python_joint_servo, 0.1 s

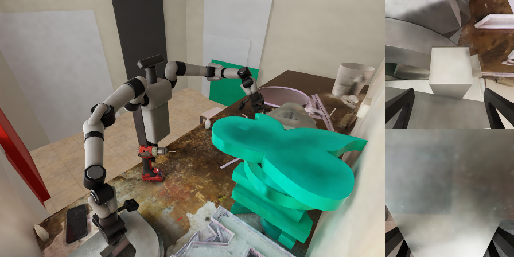R joints -55 73 -53 -50 -15 -25 -70, 354 -639 102, -7 -17 -98, 99 -12 -5, 70. L joints -63 49 -35 -90 -51 -45 -73, 589 263 273, 53 22 -82, -38 93 1, 78. Camera 793 -752 804, -47 68 -56, 83 56 0
right.servo_j([-0.953, 1.276, -0.922, -0.866, -0.257, -0.434, -1.217])
right.gripper.move(0.070)
left.servo_j([-1.108, 0.861, -0.611, -1.566, -0.887, -0.779, -1.283])
left.gripper.move(0.078)

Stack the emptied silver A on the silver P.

right.servo_j([-0.949, 1.274, -0.921, -0.863, -0.259, -0.436, -1.221])
right.gripper.move(0.029)
left.servo_j([-1.097, 0.850, -0.611, -1.552, -0.908, -0.781, -1.266])
